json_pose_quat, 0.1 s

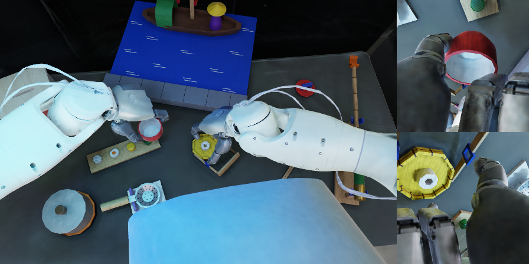R 408 -7 50, -27 17 -95, -93 -28 21, 74, tips -52 -54 202, -50 -139 201, -20 -77 98, -1 -80 91, 17 -86 81. L 458 147 122, 0 1 -100, 64 -77 -1, 59, tips -54 65 199, -54 136 199, -20 75 101, 0 78 94, 18 84 83. Camera 173 44 791, 36 -4 -93, -11 -99 0
{"right": {"position": [0.408, -0.007, 0.050], "rotation": [0.014, 0.785, -0.598, -0.160], "gripper": 0.074, "thumb": [-0.052, -0.054, 0.202], "index": [-0.050, -0.139, 0.201], "middle": [-0.020, -0.077, 0.098], "ring": [-0.001, -0.080, 0.091], "little": [0.017, -0.086, 0.081]}, "left": {"position": [0.458, 0.147, 0.122], "rotation": [0.003, -0.941, -0.339, 0.000], "gripper": 0.059, "thumb": [-0.054, 0.065, 0.199], "index": [-0.054, 0.136, 0.199], "middle": [-0.020, 0.075, 0.101], "ring": [0.000, 0.078, 0.094], "little": [0.018, 0.084, 0.083]}}

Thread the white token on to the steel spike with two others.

{"right": {"position": [0.421, -0.008, 0.054], "rotation": [0.005, 0.816, -0.577, -0.038], "gripper": 0.076, "index": [-0.050, -0.138, 0.201]}, "left": {"position": [0.458, 0.147, 0.121], "rotation": [0.003, -0.941, -0.339, 0.001], "gripper": 0.016}}
